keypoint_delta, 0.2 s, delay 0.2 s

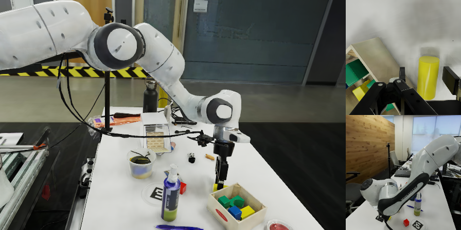R 221 577 691, -4 92 -40, 12 40 91, 58. Camera 607, 4 41 91, 100 -9 0

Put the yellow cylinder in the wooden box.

R503512502499506508499500501
